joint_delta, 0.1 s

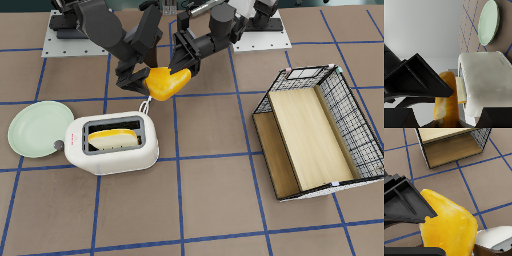R joints 29 131 141 -66 -31 -36, 428 -62 228, 16 68 -71, 97 -26 -3, 74. L joints -40 111 61 47 24 91, 418 -7 227, 45 -89 -4, -2 3 -100, 27. Camera 778 -5 702, -41 8 -91, 6 100 6

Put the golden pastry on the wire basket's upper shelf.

R479449423514493478500 L502497498497495500498
